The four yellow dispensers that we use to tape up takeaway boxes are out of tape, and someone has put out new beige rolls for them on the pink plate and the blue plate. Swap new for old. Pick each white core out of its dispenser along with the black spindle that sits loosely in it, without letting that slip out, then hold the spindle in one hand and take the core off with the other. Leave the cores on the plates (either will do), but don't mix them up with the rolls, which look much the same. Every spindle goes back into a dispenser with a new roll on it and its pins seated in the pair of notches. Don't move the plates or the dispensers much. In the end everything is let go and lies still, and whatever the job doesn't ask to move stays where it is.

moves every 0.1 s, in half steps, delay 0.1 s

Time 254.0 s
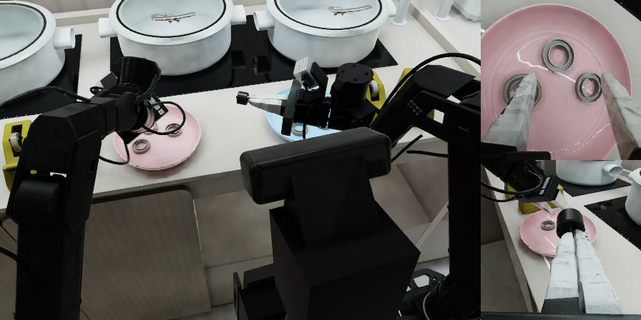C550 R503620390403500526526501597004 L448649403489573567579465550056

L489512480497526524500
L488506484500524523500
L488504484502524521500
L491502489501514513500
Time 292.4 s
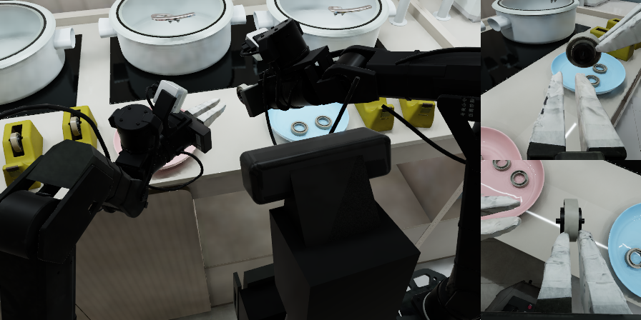C550 R503617390455562564582500558010 L491619387565501576576500435010

R483498493
R485500494500496500491
R489500495
R494500498
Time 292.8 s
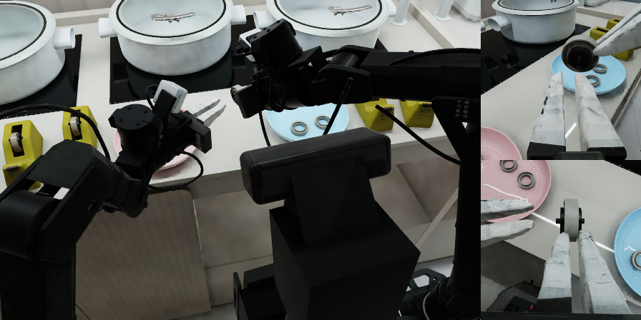C550 R500617389454562563581500559010 L491619387565501576576500435010

hold
hold
hold
L508500502
L515498504
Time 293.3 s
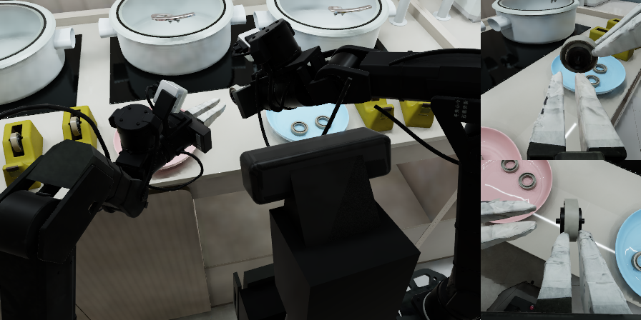C550 R500617389454562563581500559010 L491619387565501576576500435010

L513498504
L512500503
L511500505
L512502503
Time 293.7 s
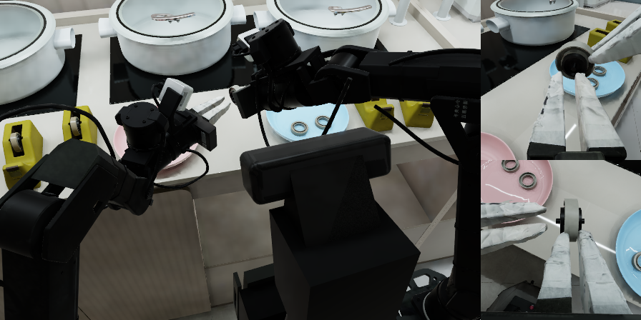C550 R500617388453562563580500559010 L494618388565500576576500435010

L511500505
L512500510
L512500510
L507502504
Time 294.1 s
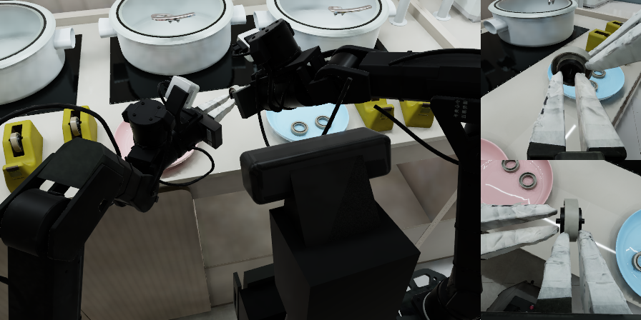C550 R500617388453562563580500559010 L496618389565501576576500435010

hold
hold
hold
hold
L500498500501500498490
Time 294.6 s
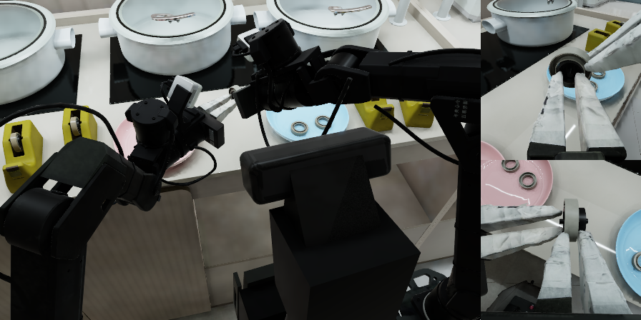C550 R500617388453562563580500559010 L497619389565501576576500435010

L500500500501500498490
L500500500
hold
hold
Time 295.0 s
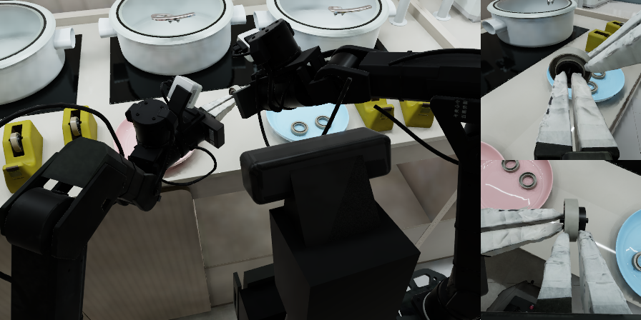C550 R500617388453562563580500559010 L497619390565500576576500435004

hold
R512498508
R524496517
R539496530
R550496537
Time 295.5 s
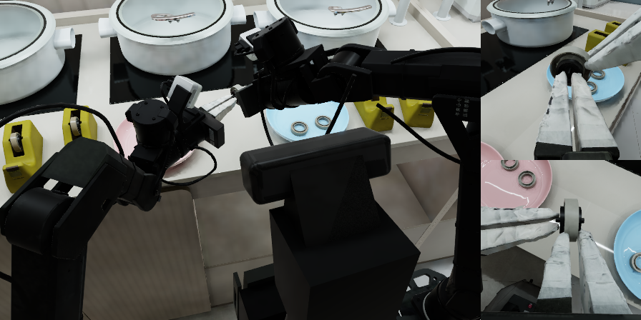C550 R501617390453563562579500561010 L497618390565500576576500435004

R556500543499508504491
R560504546496514507491
R551516548488522511491
R541526547484528514491
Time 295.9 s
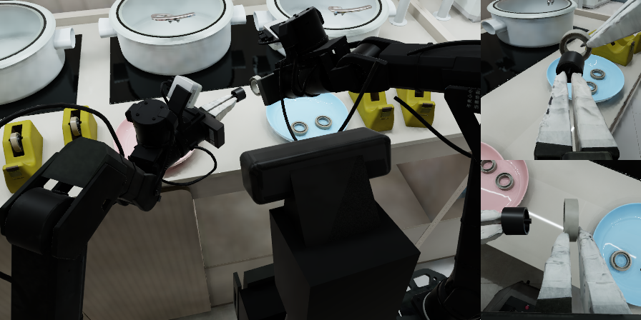C550 R511618398454563563583504556010 L497618390565500576576500435004

R535528545483530516491
R531528544483530516491
R532526542485530517491
R532528540483530516491
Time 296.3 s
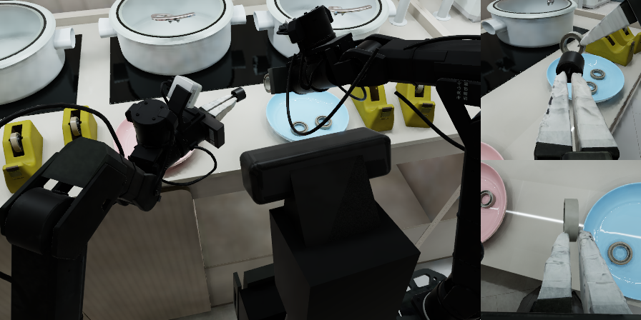C550 R517623406460566564591520537010 L497618390565500576576500435004

R532528540483530516491
R530526542483530516491
R530526540483530516491
R532526542483532516491
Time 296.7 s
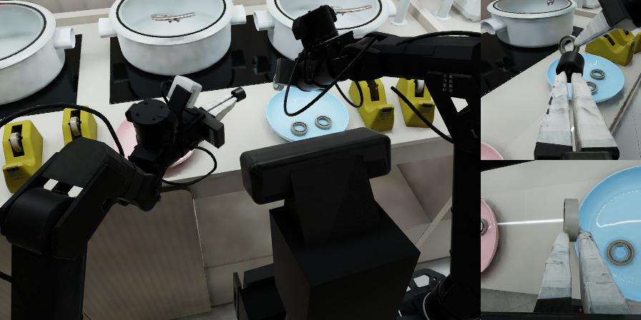C550 R522628413465569564593535514010 L497618390565500576576500435004

R532534540485530517491
R528540539484530518491
R521556527485526515491
R516566517487520509491
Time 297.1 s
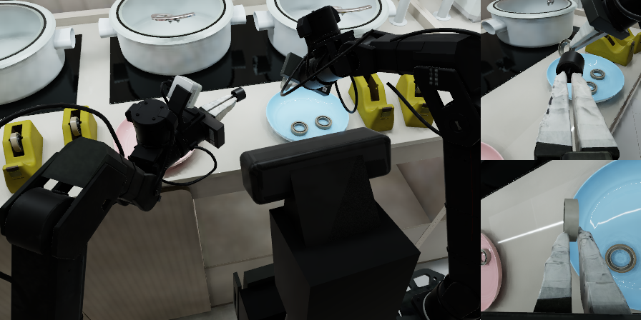C550 R527636421469572563587548488010 L497618390565500576576500435004

R511548505493510504491
R508542502495508503491
R506536502497508503491
R506536502497508503491
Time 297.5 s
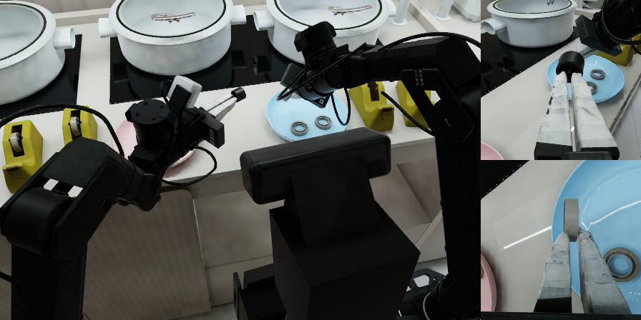C550 R528644421470573562585550482010 L497618390565500576576500435004

R506536500496508501491
R506530500496506501491
R504522501
R504518501498504501491
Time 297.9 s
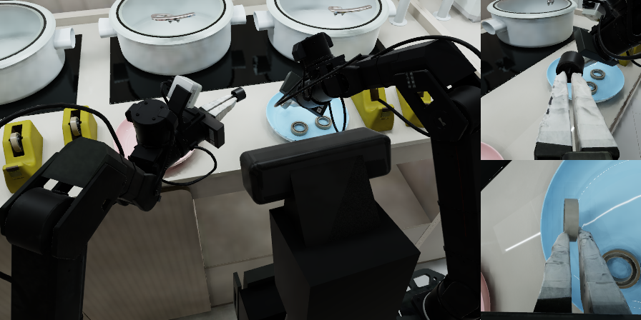C550 R528649421472574561584550478010 L497618390565500576576500435004

R504518501
R504518501499504502491
R504518501
R504514499498504501491
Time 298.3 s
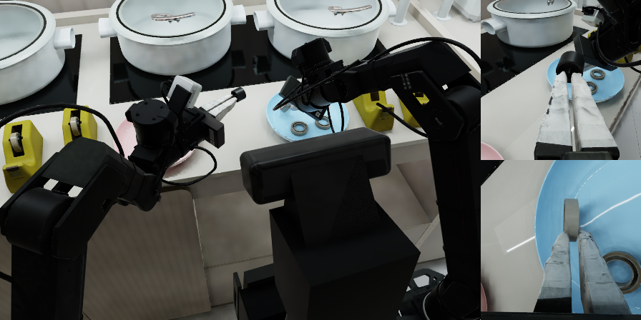C550 R528652421472574561583551476010 L497618390565500576576500435004

R504506501
R504502501
hold
R504502501
R504502501
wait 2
R502500501500500500527
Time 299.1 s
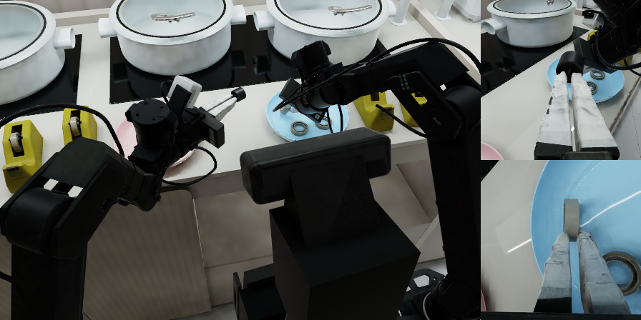C550 R528654421472575560582551475010 L497618390565500576576500435004

R502500501500500500527
R502500501500500500520
hold
hold
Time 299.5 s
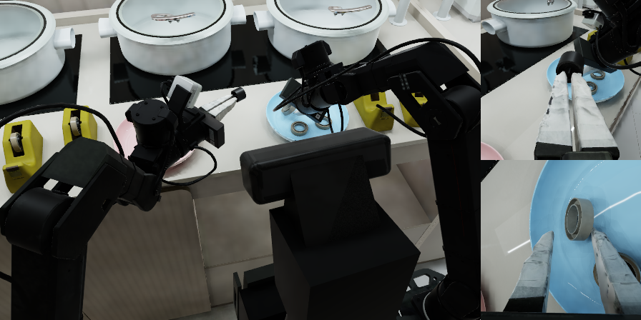C550 R529654422472575560582551475035 L497618390565500576576500435004

hold
hold
R502482492505492491521
R506462485509484484521
R507464481512478480511
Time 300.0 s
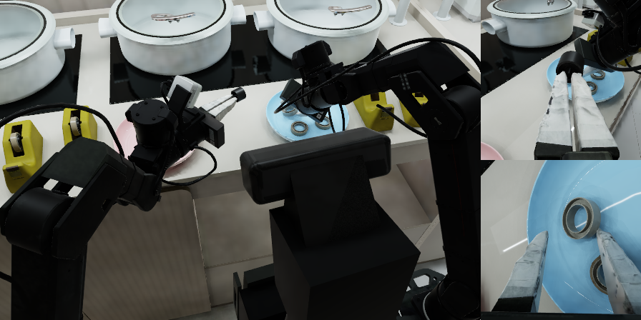C550 R530653421473575560585548478050 L497618390565500576576500435004

R504476480514476481500
R504498480512476479500
R504510480510476478500
R504510480510476478500
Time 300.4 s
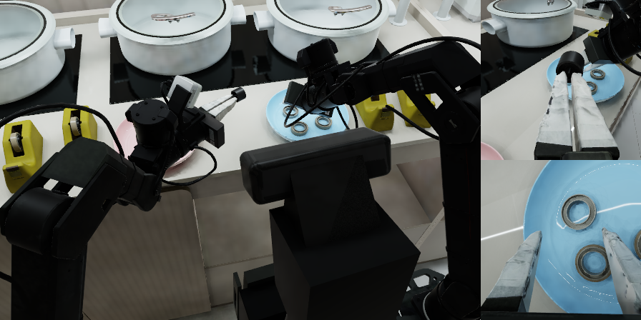C550 R531650418474574562594535497055 L497618390565500576576500435004

R503506482512476479500
R503506482512476479500
R505506483512478479500
R502502486508486488500
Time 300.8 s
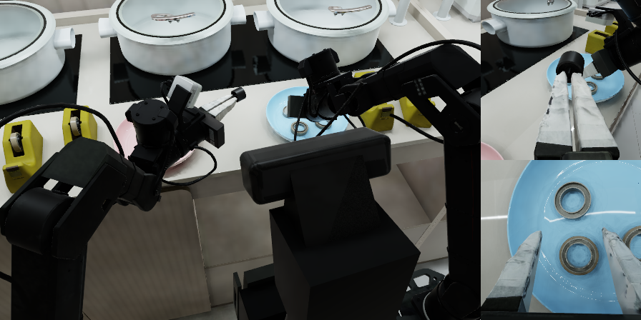C550 R533653414475573564597517518055 L497618390565500576576500435004

R499502487507488490500
R501502490508484486500
R501504488508484488500
R501502488508486488500
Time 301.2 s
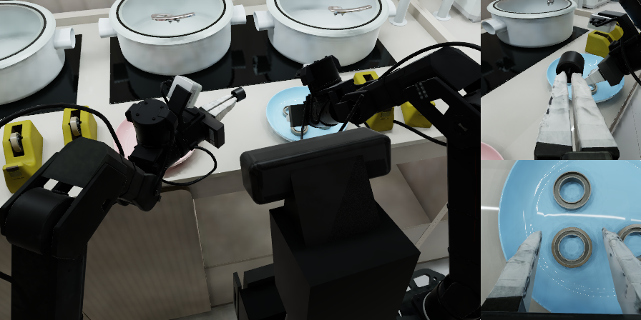C550 R533654413475572565596508527055 L497618390565500576576500435004

R502502486508484486500
R498500491507490491500
R497498495
R496496499
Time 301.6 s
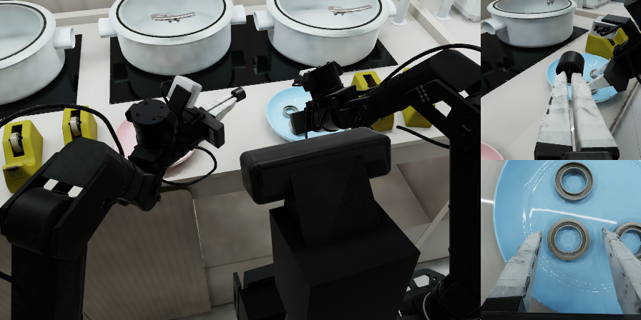C550 R534655411476571566594500535055 L497618390565500576576500435004

R498494499
R498494499
R498494499
R498496499
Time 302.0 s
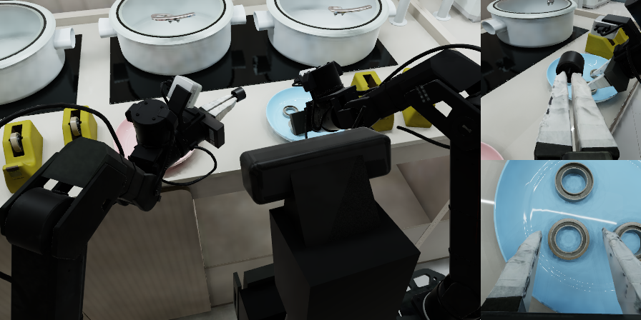C550 R534655411475571566594500535055 L497618390565500576576500435004

hold
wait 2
R500512500
R502520501
R504520501
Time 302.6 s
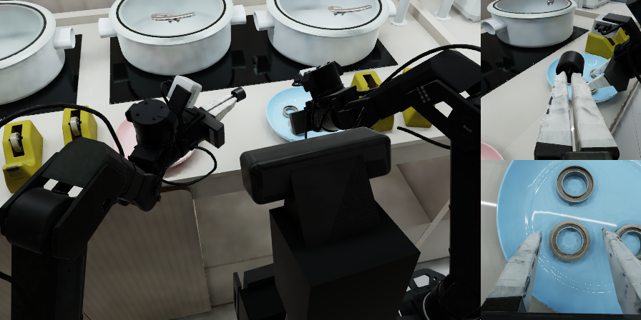C550 R534654411475570567594500535055 L497618390565500576576500435004

R504522499
R502520501
R502520501
R502522499
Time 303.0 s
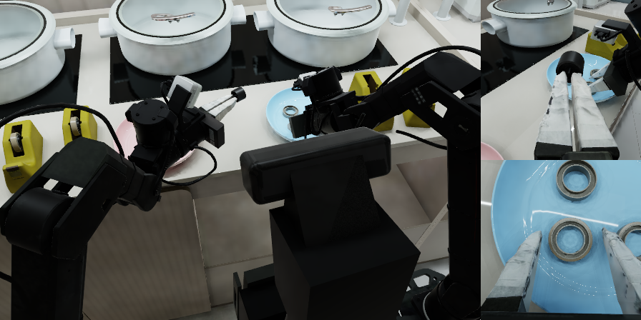C550 R534657411475570567594500535055 L497618390565500576576500435004

R502522499
R502522499
R502516501
R502510501
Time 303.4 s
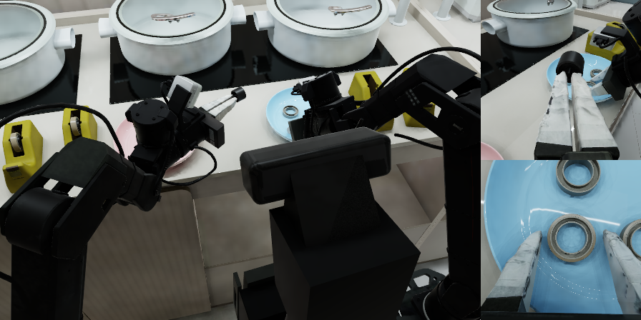C550 R534660411475570567594500535055 L497618390565500576576500435004

R502506501
R502506501
R502506501
R502504501
hold
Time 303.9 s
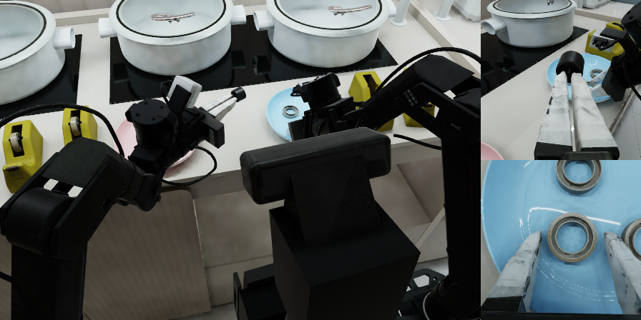C550 R534660411475570566594500535055 L497618390565500576576500435004

hold
R502502501498500499460
R500502500498500499460
R500500500500500500460
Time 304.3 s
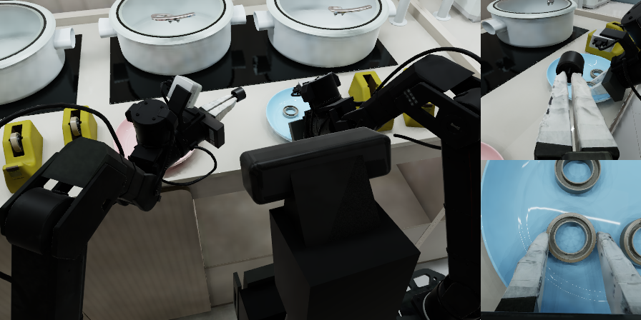C550 R534661411475571566594500535041 L497618390565500576576500435003

R501502498500500500461
R500500500500500500461
R500500500500500500461
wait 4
R500472500499500504490
R499446502497500510490
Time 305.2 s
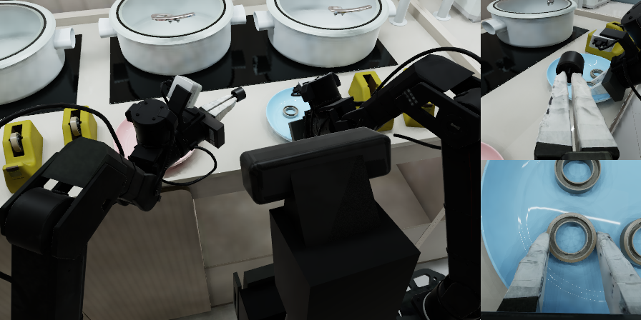C550 R534661411475571566594500535040 L497618390565500576576500435003

R499424502495500519490
R496412505494502527490
R495416503493502531490
R494422500490500535490
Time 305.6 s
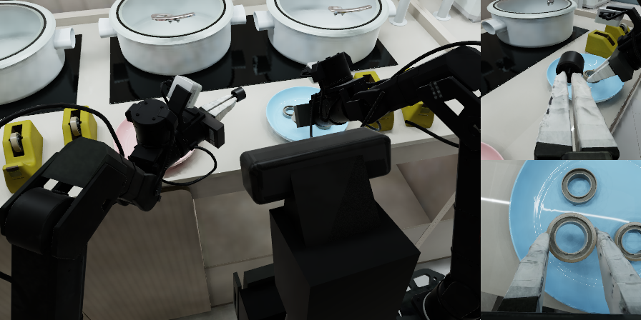C550 R533649410465571561592515535040 L497618390565500576576500435003

R487438496490500537490
R480448496492502537490
R476464491490500537490
R478470490488500536490
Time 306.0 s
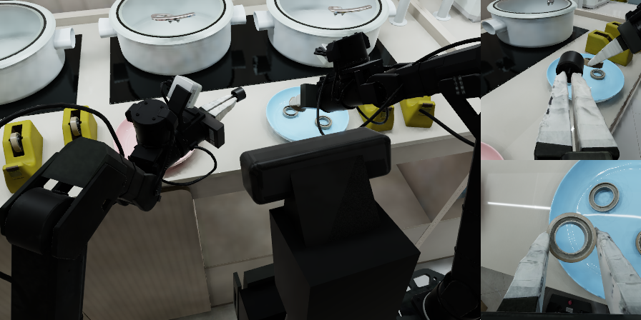C550 R530639409448565555585541532040 L497618390565500576576500435003

R479470488488500534490
R479472488488500534490
R477470487488498536490
R478472490488498536490
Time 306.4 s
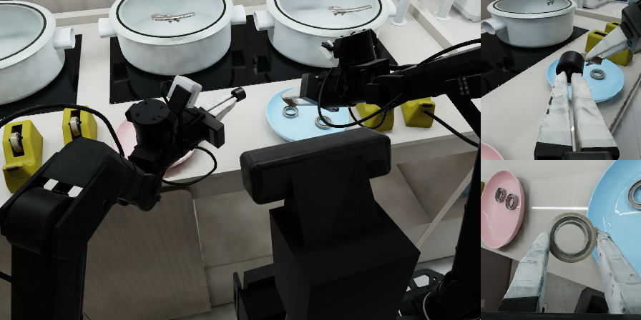C550 R524634406432555548572564527040 L497618390565500576576500435003

R478474490488500536490
R478476490488500534490
R477478487488498534490
R473476484488498536490
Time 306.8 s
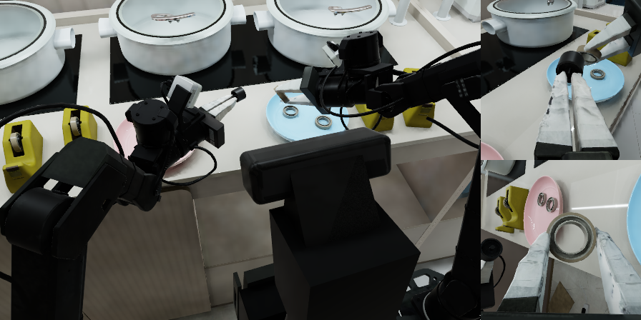C550 R520628405420541543552583520040 L497618390565500576576500435003

R473480484486498535490
R473480484486498534490
R471478484488498534490
R471476484488496536490
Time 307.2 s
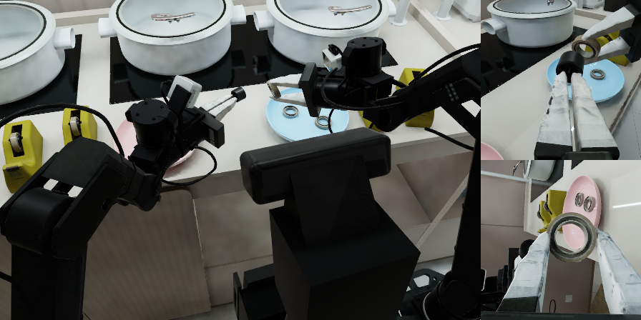C550 R515623403412523541529595510040 L497618390565500576576500435003

R470482481489496532490
R470488481491498524490
R472490480492500521490
R483494487497500512490
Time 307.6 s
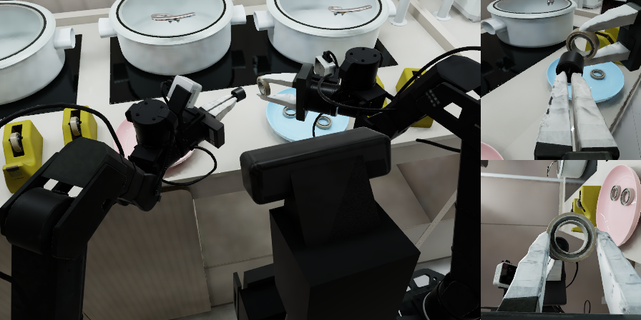C550 R510619400408507538509600502040 L497618390565500576576500435003

R487500488498498506490
R487500488
R483498487498500506490
R485498487498500506490
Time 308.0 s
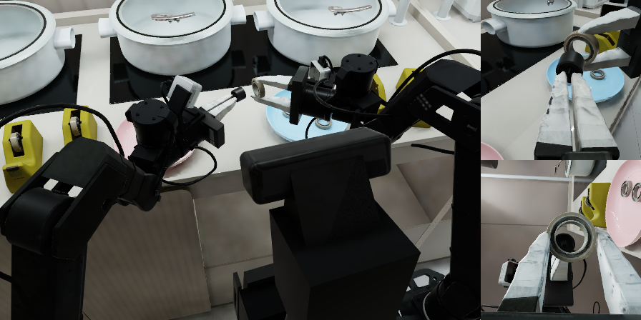C550 R507619398408503538504600501040 L497618390565500576576500435003

R485500485499498504490
R487500486497498503490
R488498490
R493498494
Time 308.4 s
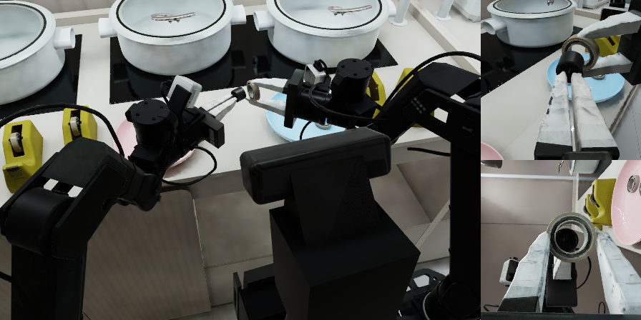C550 R505619396407501538501600500040 L497618390565500576576500435003

R497498497
R499498498
R499498498
R499496498
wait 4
R495502496
R490502493
R488502492
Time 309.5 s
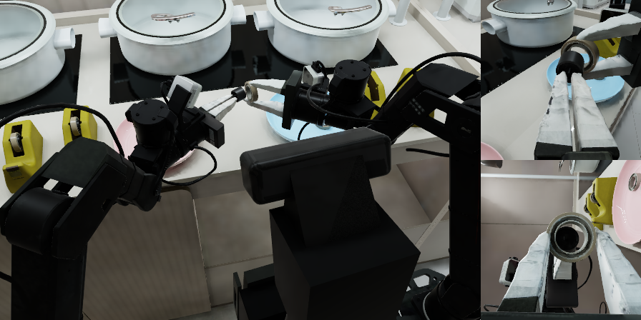C550 R504619395407501538501600499040 L497618390565500576576500435003

R488500492
R487500494
R490500493
R490502499
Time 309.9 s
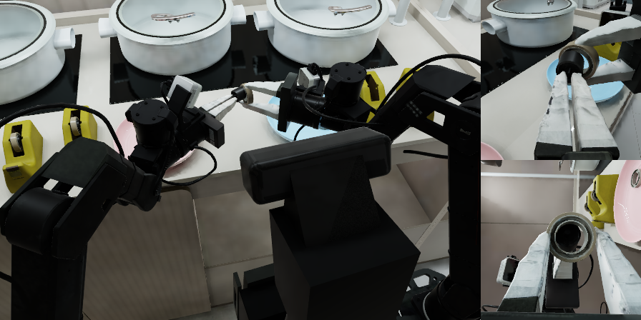C550 R502619394408501538501600499040 L497618390565500576576500435003

R488500505
R485500508
R487502509
R492504506500484500490
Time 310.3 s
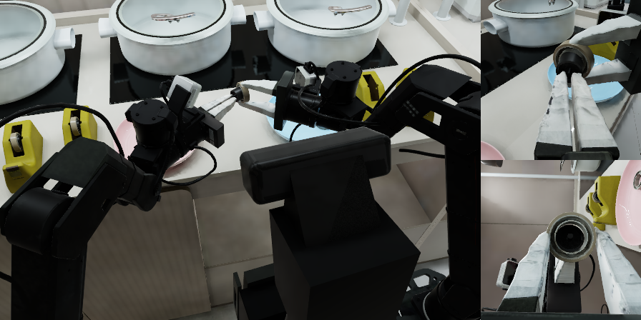C550 R499619395407501538501600500040 L496618390564500577577500436003

R495504503500470500490 L504500499
R500504506500466500490 L504500499
R500502508500468500490
R499500504500482500490
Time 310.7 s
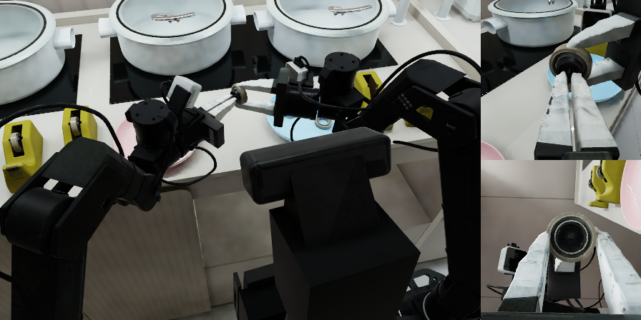C550 R498619393401500517500600500040 L497619390565500576576500435003

R498498499
R498498491
R498498491
R500496494
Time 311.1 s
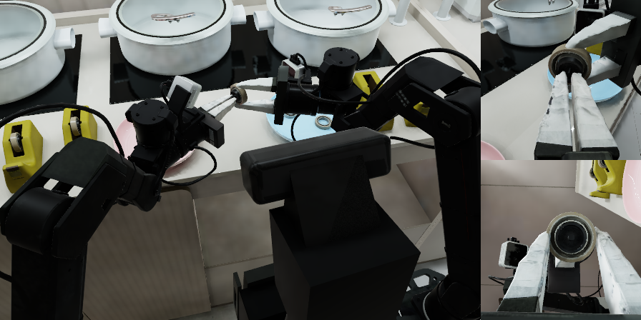C550 R498619393401501512501600499040 L497619390565500576576500435003

hold
hold
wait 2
R500498500502500501517
R500500500502500501517
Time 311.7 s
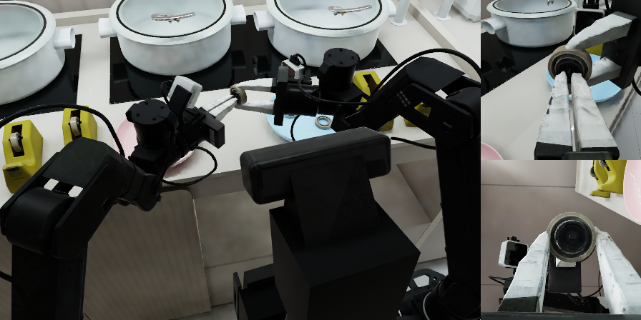C550 R497619392401501512501600500041 L497619390565500576576500435003

R500500500500500500514
hold
hold
hold
